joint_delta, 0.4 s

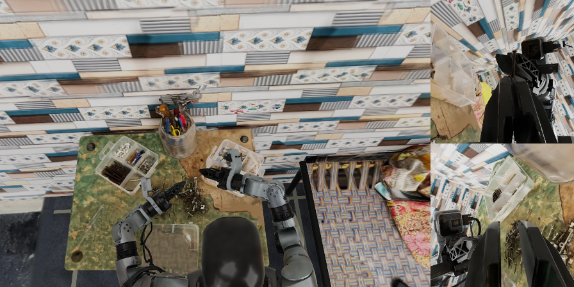R joints -53 -11 5 8 86 59 -14, 341 64 154, 44 84 -32, 35 -49 -80, 14. L joints -21 38 15 10 -86 59 -40, 304 129 150, 58 -80 15, -41 -12 90, 0. Camera -38 52 1095, 45 -2 -89, -3 -100 1

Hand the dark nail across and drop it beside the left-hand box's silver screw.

R507544522469487476364494 L481574498524544512487499
